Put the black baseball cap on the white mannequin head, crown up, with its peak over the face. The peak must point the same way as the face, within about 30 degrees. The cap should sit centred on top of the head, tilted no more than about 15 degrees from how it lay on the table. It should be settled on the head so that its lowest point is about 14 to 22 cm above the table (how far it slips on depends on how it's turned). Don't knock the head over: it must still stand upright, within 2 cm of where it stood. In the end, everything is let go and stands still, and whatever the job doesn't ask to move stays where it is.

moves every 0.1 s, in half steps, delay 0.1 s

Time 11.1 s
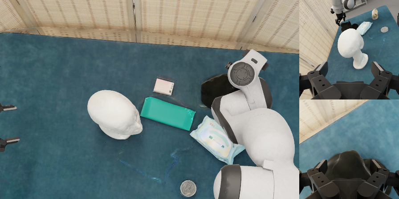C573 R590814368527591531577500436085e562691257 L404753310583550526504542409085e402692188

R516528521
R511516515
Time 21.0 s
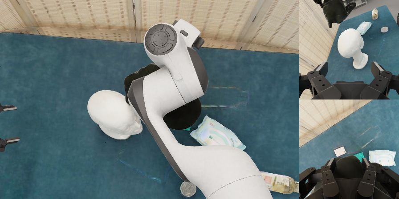C573 R520744351518596522578499438052e551678225 L404753310583550526504542409085e402692188

R417496465491506507490
R415502465489506507490
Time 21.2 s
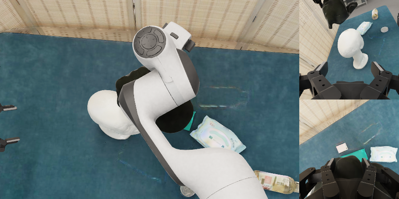C573 R515743349518596522578500438052e551678225 L404753310583550526504542409085e402692188

R405504464489506509490
R419506470491504507490
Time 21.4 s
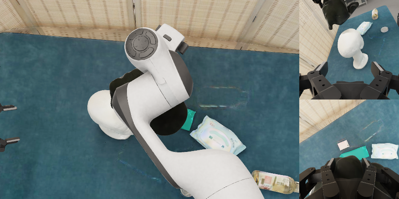C573 R508742346517596521578500438052e550678225 L404753310583550526504542409085e402692188

R417510469491504507490
R413514467491506507490
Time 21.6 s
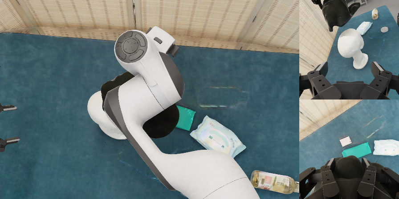C573 R504743345516597520579500438052e549678225 L404753310583550526504542409085e402692188

R409516463489506507490
R419514468488506505490
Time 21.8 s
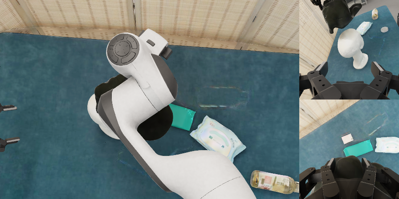C573 R497744343515597520578501438052e548678226 L404753310583550526504542409085e402692188

R429520472490506505490
R440522477490506505490
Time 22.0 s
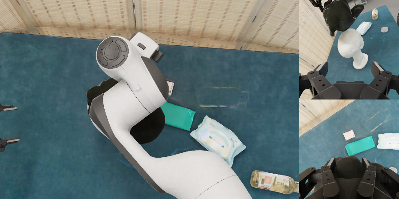C573 R492744341514597519579500438052e547678227 L404753310583550526504542409085e402692188

R448524478492506503490
R452524482492506503490
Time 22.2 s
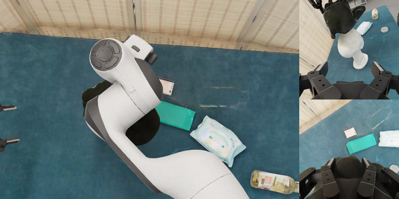C573 R490746340514597518578500438052e546679228 L404753310583550526504542409085e402692188

R457520483492504503490
R463516485494504502490
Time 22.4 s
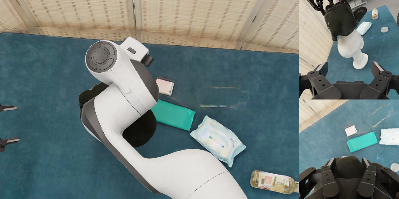C573 R487748339514597517578500438052e546679229 L404753310583550526504542409085e402692188

R467514487494504502490
R467512489494506502490
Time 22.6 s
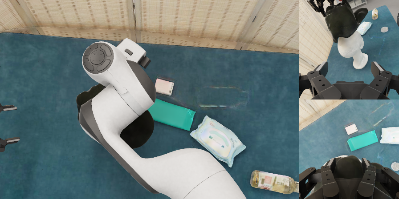C573 R486748338514598517579499438052e545679229 L404753310583550526504542409085e402692188

R467512489496506502490
R467514489496506502490
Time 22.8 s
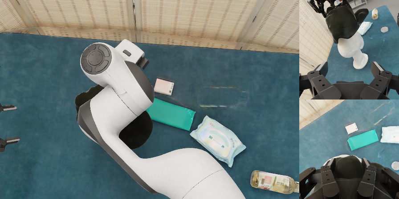C573 R485749338514598517578499438052e545679229 L404753310583550526504542409085e402692188

R471510490496504502490
R477508492496504502490
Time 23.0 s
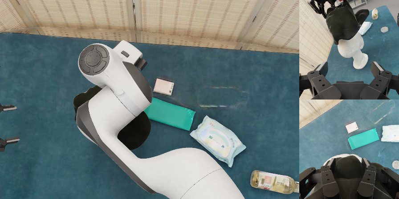C573 R483750337514598516578499438052e545679230 L404753310583550526504542409085e402692188

R482506495496504502490
R484504495496504502490
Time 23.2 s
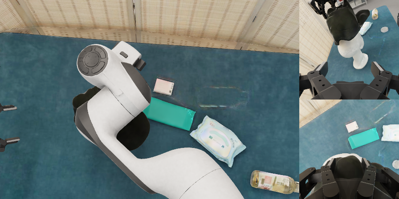C573 R483750337514598516578499438052e544680230 L404753310583550526504542409085e402692188

R484504495496504502490
R484504495496504502490
R486504495
R490502495
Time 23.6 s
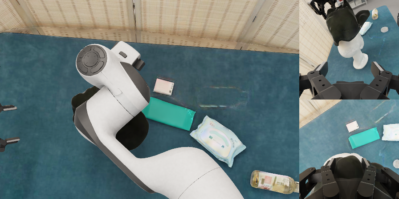C573 R481750337514598516578500437052e544680231 L404753310583550526504542409085e402692188

R496502494
R500498496
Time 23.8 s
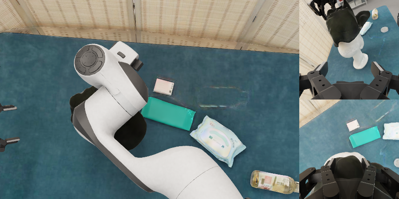C573 R480751337513598515578499437052e544680231 L404753310583550526504542409085e402692188

R504498498
R504498498
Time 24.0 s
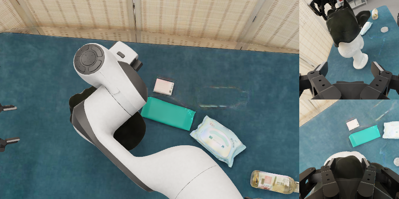C573 R480751337513598515577499436052e544680231 L404753310583550526504542409085e402692188

hold
hold
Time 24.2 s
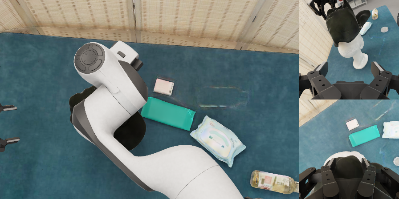C573 R481751337513598514577499436052e544680232 L404753310583550526504542409085e402692188

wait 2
R506508503
R511514509
R520530520
